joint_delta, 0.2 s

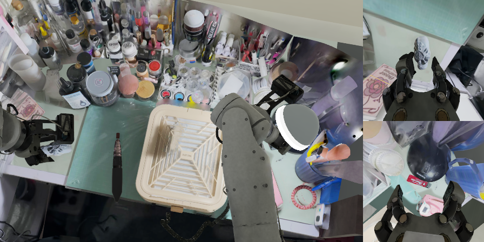R joints -53 -106 83 -62 -124 51 80, 510 -188 55, 26 -45 -86, -61 -76 22, 107. L joints 37 -30 -16 -75 55 -49 -27, 389 371 18, 5 -24 -97, -97 -25 1, 41. Camera 197 3 1027, 30 4 -95, 14 -99 0

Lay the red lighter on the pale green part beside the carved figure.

R498474535502485487486500 L491540493425472531444501
